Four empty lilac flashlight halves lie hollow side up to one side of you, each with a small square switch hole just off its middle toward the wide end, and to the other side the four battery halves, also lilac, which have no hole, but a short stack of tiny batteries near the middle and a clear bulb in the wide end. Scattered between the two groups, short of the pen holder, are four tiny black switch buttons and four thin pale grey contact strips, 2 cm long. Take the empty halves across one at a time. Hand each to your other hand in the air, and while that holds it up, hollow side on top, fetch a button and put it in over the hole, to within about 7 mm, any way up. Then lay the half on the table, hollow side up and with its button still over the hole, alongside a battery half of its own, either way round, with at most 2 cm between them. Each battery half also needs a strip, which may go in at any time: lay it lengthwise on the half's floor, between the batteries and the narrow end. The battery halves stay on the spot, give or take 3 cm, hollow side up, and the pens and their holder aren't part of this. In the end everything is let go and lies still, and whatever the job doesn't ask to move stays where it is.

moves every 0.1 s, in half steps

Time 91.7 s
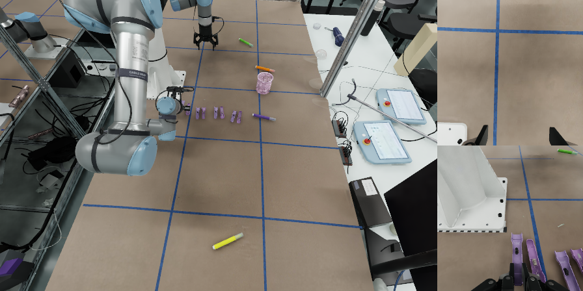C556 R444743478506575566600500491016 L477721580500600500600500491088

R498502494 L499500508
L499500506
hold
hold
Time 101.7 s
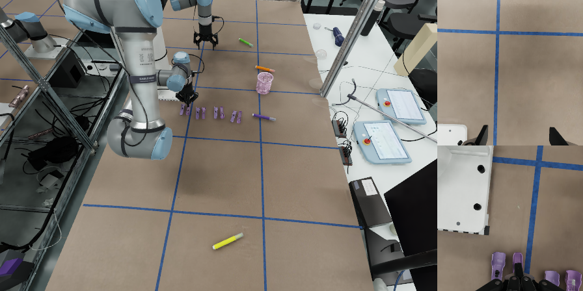C556 R453748488500600500600500501007 L477721581500600500600500491088

R501504504500502500516
R503494503
R501484502
R505458496
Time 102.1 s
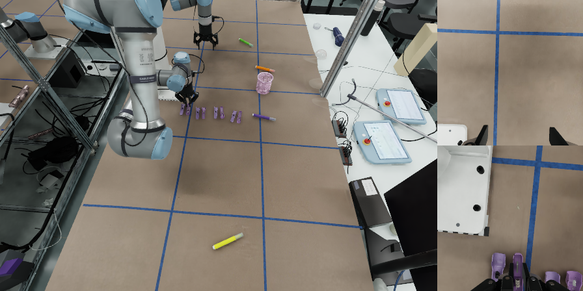C556 R453747489500600500600500501017 L477721581500600500600500491088

R509434492503500500500
R530404467508502501540
R549382444513504500540
R580374408523506499540
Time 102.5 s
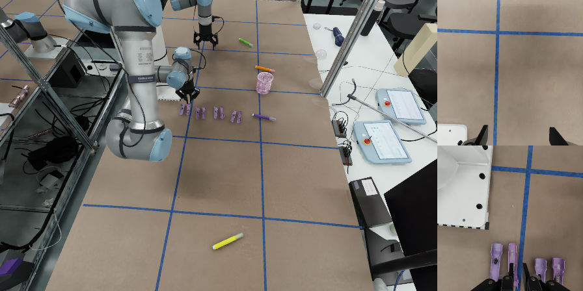C556 R456737485500600503600500500024 L477721581500600500600500491088

R605372382530510499540
R619390365534510498540
R627408356536512499540
R612436371532510497530
